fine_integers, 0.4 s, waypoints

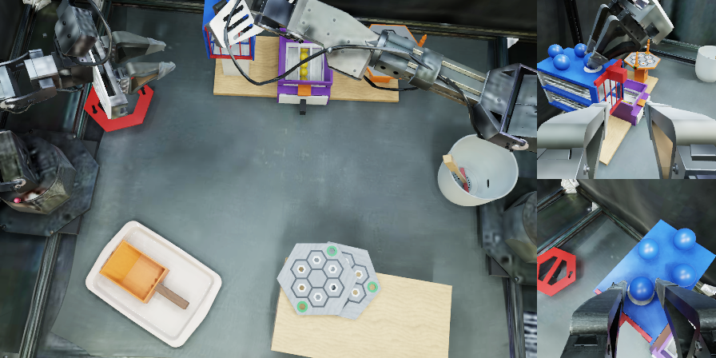R 263 128 255, 54 55 -64, 72 -70 1, 25. L 151 214 270, 49 -83 -27, -86 -51 0, 29. Camera -225 24 916, 29 2 -96, 10 -99 1
26336,12795,25450,-23752,-10113,-11187,2505,15106,21362,27009,18356,-10508,13912,2922

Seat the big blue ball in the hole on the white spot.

26326,12748,25343,-23759,-10108,-11189,3774,15110,21363,27020,18350,-10503,13905,2985
